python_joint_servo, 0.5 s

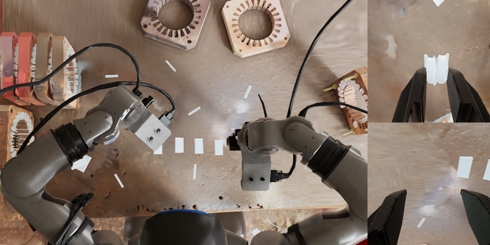R joints -118 -78 99 -21 11 -39 75, 208 -126 74, -1 -1 -100, -1 100 -1, 55. L joints -114 64 -96 -14 -19 17 -77, 261 107 49, -2 0 -100, -75 66 1, 19. Camera 155 16 863, 12 -2 -99, 0 -100 2
right.servo_j([-2.062, -1.354, 1.732, -0.359, 0.199, -0.678, 1.307])
right.gripper.move(0.055)
left.servo_j([-1.998, 1.125, -1.682, -0.251, -0.331, 0.299, -1.338])
left.gripper.move(0.019)

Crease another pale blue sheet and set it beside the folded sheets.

right.gripper.move(0.056)
left.servo_j([-1.971, 1.217, -1.677, -0.351, -0.163, -0.449, -1.330])
left.gripper.move(0.005)
